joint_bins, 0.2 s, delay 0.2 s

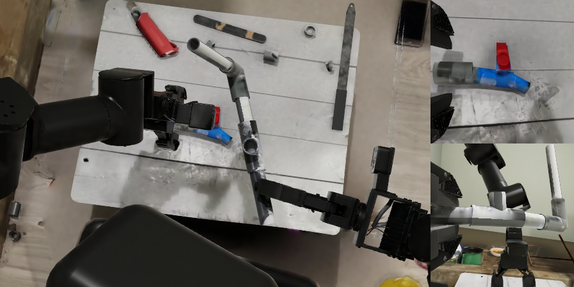R joints -3 -40 28 -85 -73 53 54, 262 -70 308, 5 100 -6, 12 -7 -99, 26. L joints -44 23 -94 -57 17 27 -22, 384 131 36, 13 -20 -97, -99 -11 -11, 62. Camera 148 -17 1330, 16 4 -99, 27 -96 0

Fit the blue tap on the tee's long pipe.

128 128 128 128 128 128 128 0 130 122 128 141 127 121 127 191
